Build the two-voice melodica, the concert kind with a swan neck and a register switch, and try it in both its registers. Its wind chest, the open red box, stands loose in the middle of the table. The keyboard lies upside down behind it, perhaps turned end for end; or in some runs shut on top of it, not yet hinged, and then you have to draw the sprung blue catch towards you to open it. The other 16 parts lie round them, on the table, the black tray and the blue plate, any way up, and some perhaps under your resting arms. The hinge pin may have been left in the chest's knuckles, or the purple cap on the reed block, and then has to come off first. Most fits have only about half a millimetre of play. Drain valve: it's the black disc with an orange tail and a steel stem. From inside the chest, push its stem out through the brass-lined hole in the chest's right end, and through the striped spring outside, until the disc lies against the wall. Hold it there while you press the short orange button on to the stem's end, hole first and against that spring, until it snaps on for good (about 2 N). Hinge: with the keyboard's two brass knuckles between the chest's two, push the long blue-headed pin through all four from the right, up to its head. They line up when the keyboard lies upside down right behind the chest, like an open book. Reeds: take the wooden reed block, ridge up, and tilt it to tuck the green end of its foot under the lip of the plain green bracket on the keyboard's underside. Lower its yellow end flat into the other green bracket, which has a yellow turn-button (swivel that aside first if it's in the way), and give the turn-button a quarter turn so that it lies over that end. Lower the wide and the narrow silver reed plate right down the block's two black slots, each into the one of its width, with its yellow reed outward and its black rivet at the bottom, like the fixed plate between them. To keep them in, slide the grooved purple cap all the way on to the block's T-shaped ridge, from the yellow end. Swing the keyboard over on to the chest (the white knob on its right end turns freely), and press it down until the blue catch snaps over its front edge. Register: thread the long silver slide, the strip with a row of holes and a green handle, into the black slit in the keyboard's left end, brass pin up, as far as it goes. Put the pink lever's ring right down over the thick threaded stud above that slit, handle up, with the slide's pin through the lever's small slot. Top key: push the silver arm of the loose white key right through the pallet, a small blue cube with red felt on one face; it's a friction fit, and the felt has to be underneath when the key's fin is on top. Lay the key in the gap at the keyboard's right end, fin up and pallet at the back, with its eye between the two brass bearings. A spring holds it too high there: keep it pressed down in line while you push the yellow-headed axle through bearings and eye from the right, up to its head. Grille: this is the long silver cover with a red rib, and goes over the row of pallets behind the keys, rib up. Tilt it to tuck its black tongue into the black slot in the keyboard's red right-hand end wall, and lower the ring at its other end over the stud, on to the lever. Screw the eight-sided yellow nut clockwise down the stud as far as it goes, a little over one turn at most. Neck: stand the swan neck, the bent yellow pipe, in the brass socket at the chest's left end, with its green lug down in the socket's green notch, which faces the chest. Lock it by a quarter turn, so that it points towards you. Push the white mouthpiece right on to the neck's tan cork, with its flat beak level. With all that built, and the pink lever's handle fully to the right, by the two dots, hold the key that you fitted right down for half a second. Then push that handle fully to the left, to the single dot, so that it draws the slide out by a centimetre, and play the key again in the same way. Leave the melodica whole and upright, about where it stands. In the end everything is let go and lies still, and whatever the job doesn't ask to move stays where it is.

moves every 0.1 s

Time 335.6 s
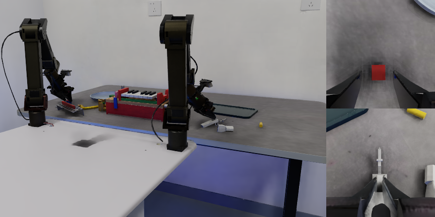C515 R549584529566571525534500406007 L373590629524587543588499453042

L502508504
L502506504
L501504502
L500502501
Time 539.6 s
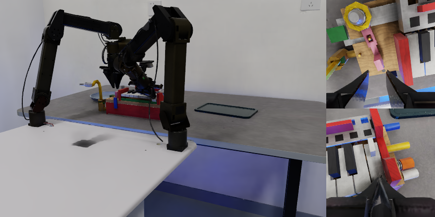C515 R490567549546571553576500435000 L445564577498600499580501440023

R500507496496499501500 L501499502
R499510494495499501500 L501499503
R498511494495499502500 L501499503
R498510495495499501500 L501499502
R498509495495499502500 L501499502
R498509495495499502500 L501499503
R498509495495499502500 L501499503
R498509495496499502500 L501499502
R498510494495500502500 L501499502
R498509495495500502500 L501499503
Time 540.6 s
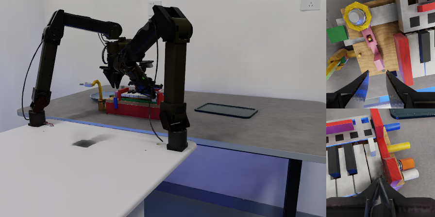C515 R490567549546571553576499435000 L445564577498600499580501440023

R498509495495500502500 L501499503
R498509495496499502500 L501499502
R498510494496499502500 L501499502
R498509495496499502500 L501499503
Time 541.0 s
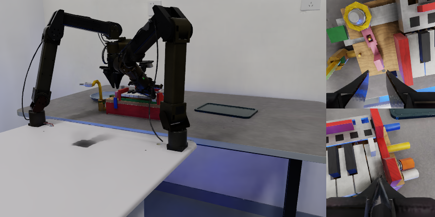C515 R490567549546571553576499435000 L445564577498600499580501440023

R498509495495500502500 L501499503
R498509495495500502500 L501499502
R498510494495500502500 L501499502
R498510494496499502500 L501499503
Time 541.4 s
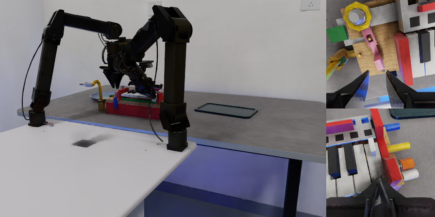C515 R490567549546571553576499435000 L445564577498600499580501440023

R498510494496499502500 L501499503
R498509495495500502500 L501499503
R498509495495500502500 L501499502
R498510494495499502500 L501499502
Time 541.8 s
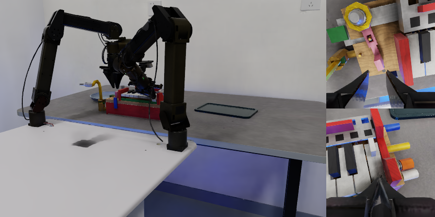C515 R489567549547571553576499435000 L444564577498600499580501440023

R498509494496499503500 L501499502
R498509495496499503500 L501499502
R498510495495499502500 L501499502
R498509495495499502500
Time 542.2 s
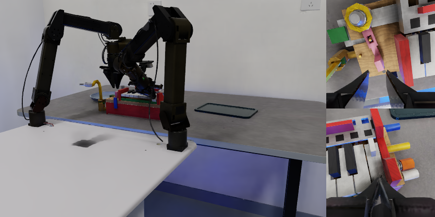C515 R489567549546571554576500435000 L445563577498600500580501440023

R498509494495500502500
R498510494495500502500
R498510494495500502500
R498509495495499502500
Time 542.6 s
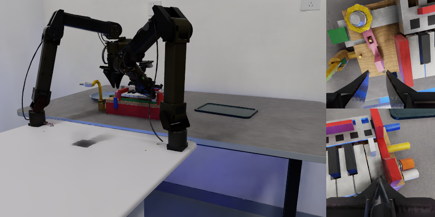C515 R489567549546571553576499435000 L445563577499600500580501440023

R498509494495499502500
R498509494495499502500
R498509495495499502500
R498509495495499502500
R498510494495499502500
R498510494495500502500
R498509495495500503500
R498510494495500503500
R499505496497500502500
R500500499499500501500
R500495499500500501500
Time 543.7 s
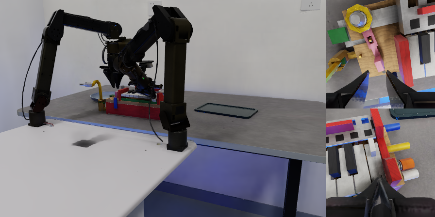C515 R489567549546571553576500435000 L445563577499600500580501440023

R501491500
R502486500
R501485498
R501491497
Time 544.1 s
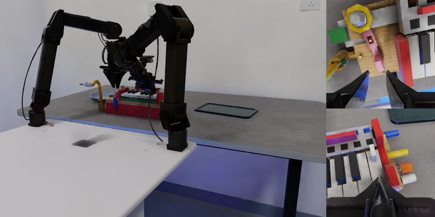C515 R490562550546571554576501434000 L445563577499600500580501440023

R501497497
R501501498
hold
hold
L501509501
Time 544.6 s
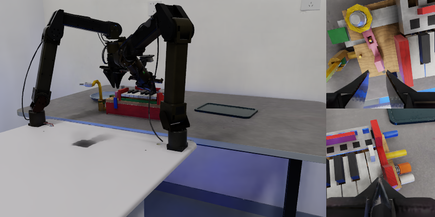C515 R490562550546571553576500434000 L445564577499600500580501440023

L502518501
L501520501
L500518502
L496511503
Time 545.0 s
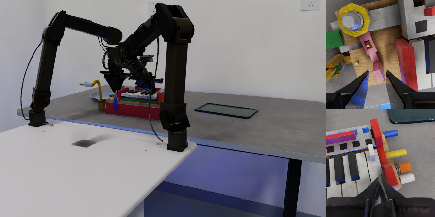C515 R490562549546571553576500435000 L445570578499600500580501440023

L492506504
L489503505
L490501504
L492501503
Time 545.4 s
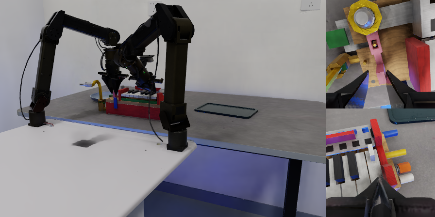C515 R490562549546571553576500435000 L442570579499600500581501441023

L493501503
L493501503
L494502502
L494502502
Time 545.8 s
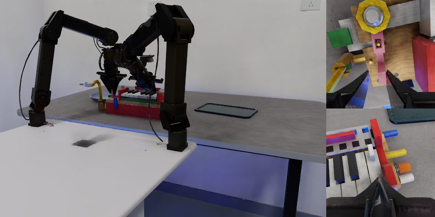C515 R490562549546571553576500435000 L440570580499600500581501441023

L493501502
L495501502
L497501500
L498501499
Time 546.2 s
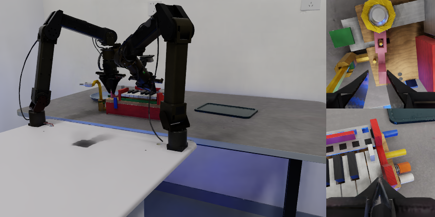C515 R490562549546571553576500435000 L439570581499600500581501441023

L498501500
L498501500
L498501499
L498501499
L498501499
L498501499
L498501500
L499501500
L498501501
L497501501
L496501502
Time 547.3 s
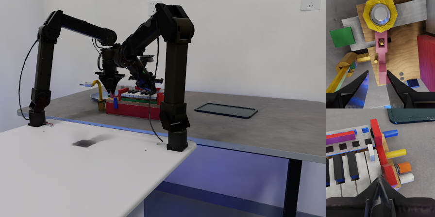C515 R490562549546571553576500435000 L438571581499600500580501441023

L496501502
L497501501
L497501501
L498500501
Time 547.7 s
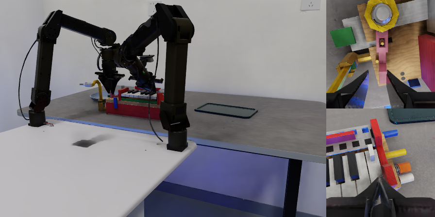C515 R490562549546571553576500435000 L438571581500600500580500440023

L498500501
L498501502
L498501502
L498500501
L498501501
L498501502
L498500502
L498500501
L498501501
L498501502
L501499500
L504498499
L504491499
L502485499
L500480498
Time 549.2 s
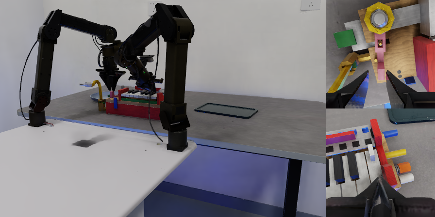C515 R490562549546571553576500435000 L439566582500600501580501440023

L499478498
L499487498
L499496498
L499500498
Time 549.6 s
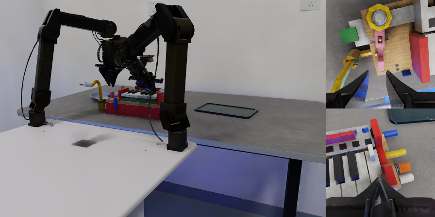C515 R490562549546571553576500435000 L439562581500600501580501440023

hold
hold
R499506500
R498512500
R497510500
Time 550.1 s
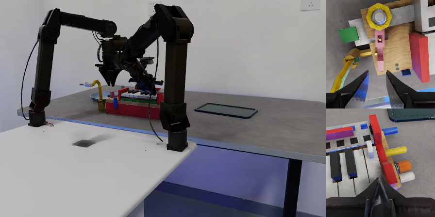C515 R490564549546572552576499435000 L439562581499600501580501440023

R497508501
R498508501
R498510500
R498508498499500501500
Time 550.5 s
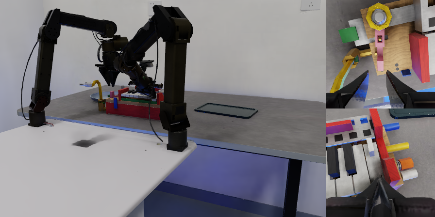C515 R490567549546572552576499435000 L439562581499600500580501440023

R498507498
R497508497498500501500
R497511496496500502500
R497512495495500503500
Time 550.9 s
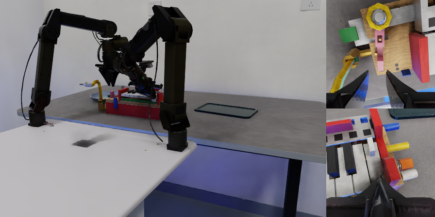C515 R490567549547571553576498435000 L439562581499600500580501440023

R496512495496500503500
R496511495496499503500
R496511496496500503500
R496511496496500503500
R496511495496499503500
R496511495496499503500
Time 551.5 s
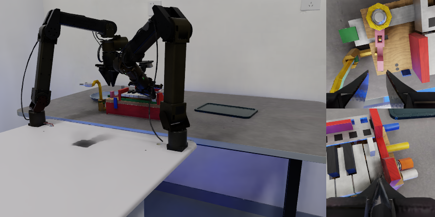C515 R490567549547571553576499435000 L439562581499600500580501440023

R496511496496499503500
R496511496496499503500
R496511495496499503500
R496511495495499503500
R496511496495499503500
R496511495495499503500
R495511495496499503500
R495511495496499503500
R496511496496500503500
R496511496495500503500
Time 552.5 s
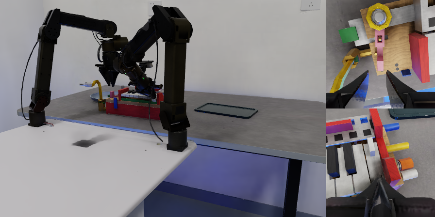C515 R490567549547571553576498435000 L439562581499600500580501440023

R496511495496500503500
R496511495496499503500
R496511496496499503500
R496511496496499503500
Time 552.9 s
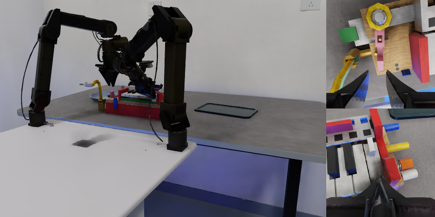C515 R490567549547571553576499435000 L439562581499600500580501440023

R496511495496499503500
R496511495496499503500
R496511496495499503500
R496511496495499503500
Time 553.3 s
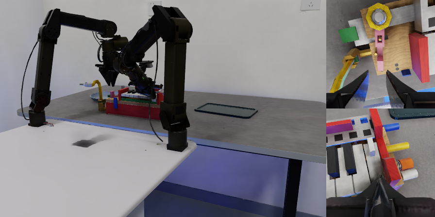C515 R490567549547571553576499435000 L439562581499600500580501440023

R496511495495499503500
R496511495496499503500
R495511495495499503500
R496511495495499503500
R497505498498500502500
R497500500500500502500
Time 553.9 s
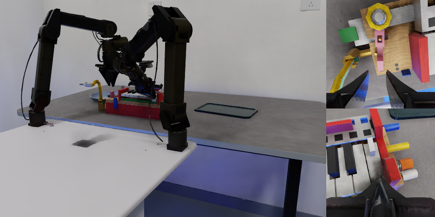C515 R490567549547571553576499435000 L439562581499600500580501440023

R499494500
R499488501501501501500
R500482500
R501480499
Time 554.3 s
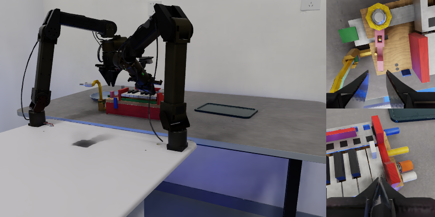C515 R489562550546571553575500434000 L439562581499600500580501440023

R502487499
R501496499
hold
hold
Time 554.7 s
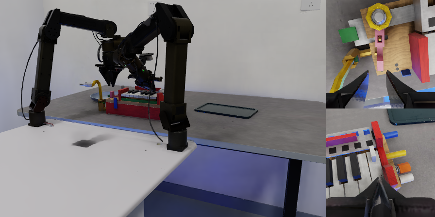C515 R489560549546571553575500434000 L439562581499600500580501440023

hold
hold
R500490498 L500489500
R500480496 L500478500
R500477492498495501500 L493474498497503498500
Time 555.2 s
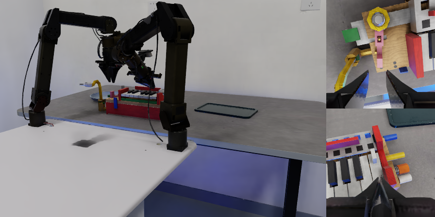C515 R489555549546571553576500435000 L439556581500600500580500440023

R501478489495491502500 L484476496494507496500
R500482487493486503500 L476480495493511492500
R499486487492484503500 L473483495494514488500
R498487487493482503540 L474486494495516486538
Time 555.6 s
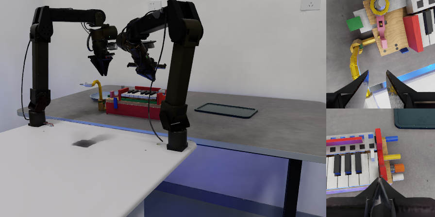C515 R489548544534576555585500448005 L430549580511599492572487432029

R498487487494481503540 L475487494497517485538
R498487488496481502540 L476487495500517484524
R497487489497481502529 L476487495502516483506
R497487489498480502516 L477487495505515483500
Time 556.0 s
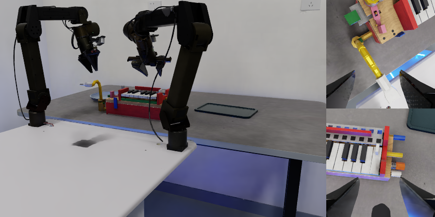C515 R489542540519579558595501468056 L420544578528595489555474421060

R497487489499480501506 L478487495507515483500
R497487489501480501500 L480487495509514483500
R497487489502480501500 L480487495510513484500
R496486490503481501500 L481487495512513485500
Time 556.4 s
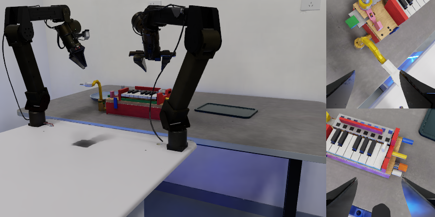C515 R490537535504579562600502491059 L411539577545589494539475411060

R495486492504481500500 L482488495514512486500
R495491496503487500500 L490492496510509490500
R495491496504488501500 L492492496509508492500
R496490496505488501500 L491492497510507492500
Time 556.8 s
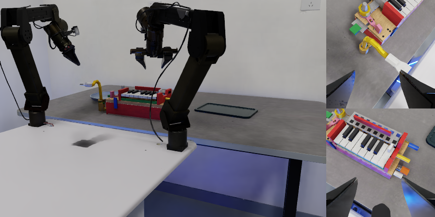C515 R489533532494577564600501507059 L405536577555584502529484406060

R496489496505488501500 L490492496510506492500
R495493499504492501500 L496494496507505494500
R495493499503493501500 L497495497506504495500
R496492499504493501500 L496495498506503495500
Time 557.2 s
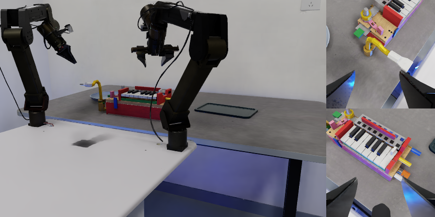C515 R489532530489575566599500516059 L402534577559580508524491403060

R496492498504492501500 L496495497506504495500
R496492498504493501500 L497495497507504495500
R495492498504493502500 L497495497507504495500
R496492499504493502500 L497495497506503495500
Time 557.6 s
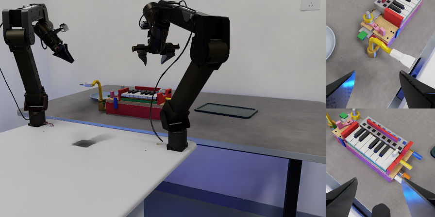C515 R489530529485573567597499522059 L399533577562577512521498402060

R496494500503495502500 L500496497504502496500
R496496501502497501500 L502497497502502497500
R496496501502498502500 L503498498
R496496501502498502500 L503498498
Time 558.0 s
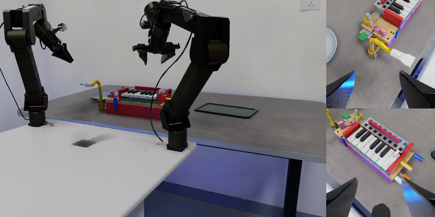C515 R489529529484572567597499524059 L399533577564576513520500402060

R496496501502498502500 L503498498
R496496501502498502500 L503498498
R496496501502498502500 L503498498
R496497501502498502500 L503498498
R497498501 L502499498
